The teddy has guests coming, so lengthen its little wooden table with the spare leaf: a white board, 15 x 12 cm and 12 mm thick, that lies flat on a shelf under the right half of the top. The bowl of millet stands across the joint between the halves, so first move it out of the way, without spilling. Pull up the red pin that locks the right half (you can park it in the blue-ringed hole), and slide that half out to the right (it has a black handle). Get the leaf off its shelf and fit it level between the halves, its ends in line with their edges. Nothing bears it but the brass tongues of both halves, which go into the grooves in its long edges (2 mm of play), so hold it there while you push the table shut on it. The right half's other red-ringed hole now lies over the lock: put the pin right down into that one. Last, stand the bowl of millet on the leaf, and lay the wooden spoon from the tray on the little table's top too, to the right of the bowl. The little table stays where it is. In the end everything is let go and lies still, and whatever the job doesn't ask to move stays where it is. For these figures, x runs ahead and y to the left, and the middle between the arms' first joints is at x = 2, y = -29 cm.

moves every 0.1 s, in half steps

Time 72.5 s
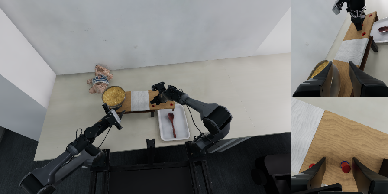C559 R515717376482592536591501542044 L460690348555532577551561439029

R524512499498504496484 L498458504464498466500
R524512499496504496484 L488474519457490473500
R524510499496504496491 L483488528452486476500
R518506498498502496472 L476504533450482480500
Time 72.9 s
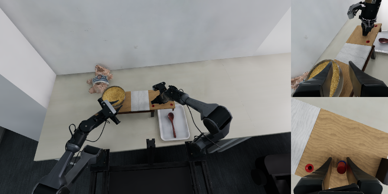C559 R517718377484592536592501540020 L456683352553538576563542435029

R512504497498502496475 L472510537450482482500
R507504495498500498486 L466516536452478482500
R503502494498500498487 L462518536452478482500
R503490494498500498487 L458520535452476482500
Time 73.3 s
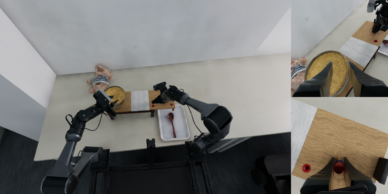C559 R517718377484592536592500540014 L449683360546551573575522437029

R503476494 L454522535454474483500
R502450496 L450526530456472483500
R500426498 L446528528456470483500
R487428488 L445528526455470485500
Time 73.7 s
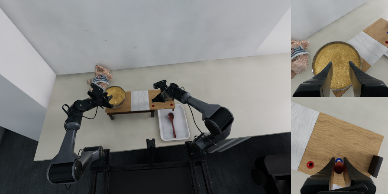C559 R518711376486593535592499539014 L439686367537563568586504449029

R472440481 L441530523456470483500
R451464472 L444528518461470485500
R445480471 L450528512465474486500
R449490474 L461526510469478486500
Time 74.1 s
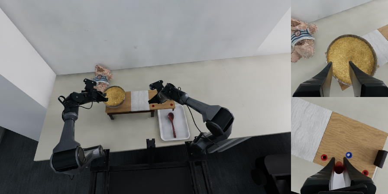C559 R513707371486593534591499541014 L429688371530572562593492464029

R460496483 L465524506473480487500
R471498493 L472522501477484489500
R476498499 L478522499479486490500
R480498502 L484520498481490492500
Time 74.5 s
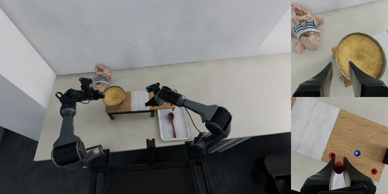C559 R508708367487593534592499540014 L422690373526577558596486476029

R480498502 L488518499483492492500
R482496502 L490518497485492492500
R481496504 L492516497487494492500
R481500504 L498514496489496493500
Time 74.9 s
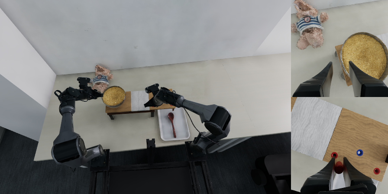C559 R507709366487593534592498540014 L419691373524579556597484481029

R481504504 L503514494491498493500
R485502506 L507514495491500493500
R487500507 L507514495493500493500
R489498507 L509512495493500493500
